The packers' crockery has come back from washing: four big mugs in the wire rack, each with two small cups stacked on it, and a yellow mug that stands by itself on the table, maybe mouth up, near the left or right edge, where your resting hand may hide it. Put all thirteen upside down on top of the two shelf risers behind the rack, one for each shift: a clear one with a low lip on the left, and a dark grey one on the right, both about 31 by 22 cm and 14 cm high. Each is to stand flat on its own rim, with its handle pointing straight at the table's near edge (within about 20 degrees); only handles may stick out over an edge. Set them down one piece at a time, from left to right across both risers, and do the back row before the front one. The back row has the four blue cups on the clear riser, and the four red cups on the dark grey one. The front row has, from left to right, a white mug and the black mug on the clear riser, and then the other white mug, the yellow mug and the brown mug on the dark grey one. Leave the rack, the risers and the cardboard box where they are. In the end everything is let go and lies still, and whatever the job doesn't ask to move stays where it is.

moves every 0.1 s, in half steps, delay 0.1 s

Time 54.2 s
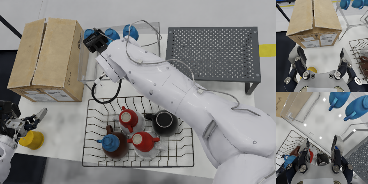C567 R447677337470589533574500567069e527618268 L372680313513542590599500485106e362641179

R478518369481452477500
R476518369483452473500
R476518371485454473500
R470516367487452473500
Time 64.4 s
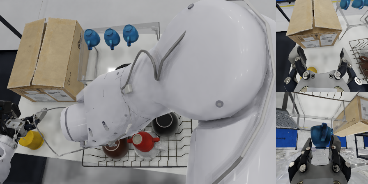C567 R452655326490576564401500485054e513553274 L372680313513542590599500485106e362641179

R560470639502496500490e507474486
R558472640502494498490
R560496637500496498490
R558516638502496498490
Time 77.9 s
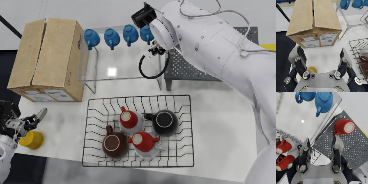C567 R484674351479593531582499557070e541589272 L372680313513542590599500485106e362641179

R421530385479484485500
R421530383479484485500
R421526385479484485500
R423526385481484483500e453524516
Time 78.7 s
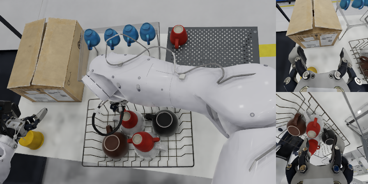C567 R455685308498600503570499571071e526595277 L372680313513542590599500485106e362641179

R481508469496496496500
R495502488
R498500494
hold
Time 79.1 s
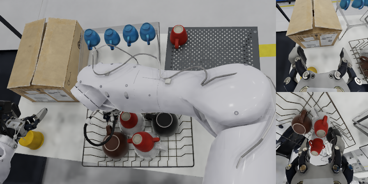C567 R453686304500600502569499572071e522596278 L372680313513542590599500485106e362641179

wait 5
R500502498
R500506500
R500520500
R500532502
R500544500
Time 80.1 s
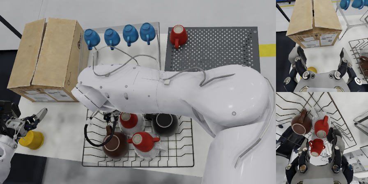C567 R453690304500600501569499572071e521598277 L372680313513542590599500485106e362641179

R500550502498500500500
R500548500
R500540502
R500526500
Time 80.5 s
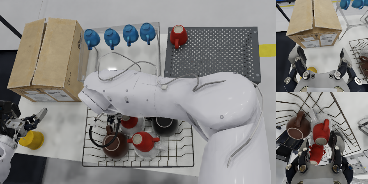C567 R453698304500600500569500572071e519602277 L372680313513542590599500485106e362641179

R500514500
R500506502500500500460
R500502502500500500460
R500502500502500500467
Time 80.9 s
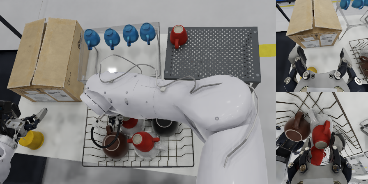C567 R453700304500600500569500572053e519603276 L372680313513542590599500485106e362641179

R500500500502500500475
R500500500500498500475
R500502500500500500475
R500496502
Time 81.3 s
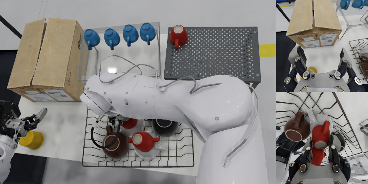C567 R453700304500600500569500573053e519603277 L372680313513542590599500485106e362641179

R500492500
R500492500500490500490
R500492502500482500490
R502494504500462498490
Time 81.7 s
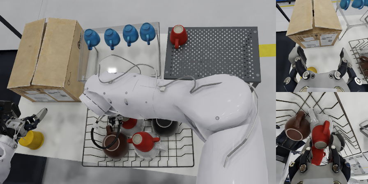C567 R453699304500600500564500577053e518602277 L372680313513542590599500485106e362641179

R502494502500444498490
R500494504502436498490
R500496506502434500490
R498496504502440500490
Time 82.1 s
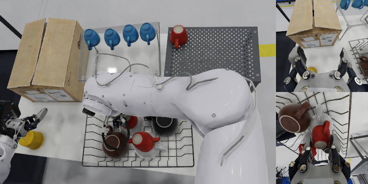C567 R453699303500600499523500597053e518599278 L372680313513542590599500485106e362641179

R500496504502448500490e500496502
R498498502502468500490e502502500
R498502502500488500490
R498504500
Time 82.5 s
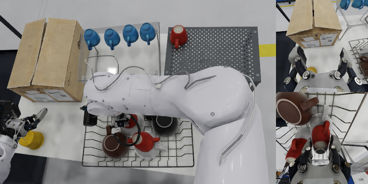C567 R453699304501600500498500600053e517598278 L372680313513542590599500485106e362641179

R498506502
R498504500500498500515
R500504500500498500515
R500502498500500500512
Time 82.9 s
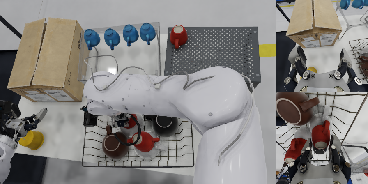C567 R453700304501600500497500600063e517598278 L372680313513542590599500485106e362641179

hold
hold
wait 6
R500500500500500494500
R502500502499500486500
